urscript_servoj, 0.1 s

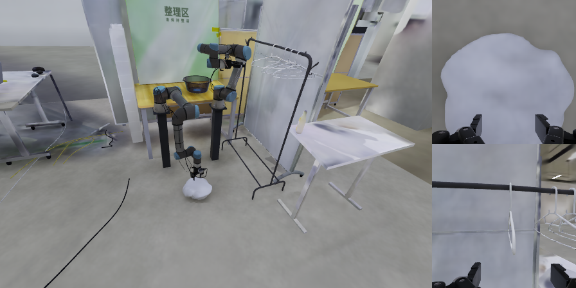R joints 207 -112 107 5 -51 0, -280 -417 1223, -21 -98 1, -98 21 0, 87. L joints 284 5 79 -174 -90 180, -513 44 195, 0 0 -100, -24 97 0, 69. Camera -1921 381 1577, 78 -28 -55, -30 -95 6
servoj([3.6092, -1.9462, 1.8618, 0.0941, -0.8896, -0.0010]) # right
rq_move(0) # right
servoj([4.9491, 0.0913, 1.3854, -3.0455, -1.5723, 3.1435]) # left
rq_move(54) # left

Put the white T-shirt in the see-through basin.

servoj([4.9519, 0.1971, 1.2519, -3.0152, -1.5729, 3.1455]) # left
rq_move(52) # left
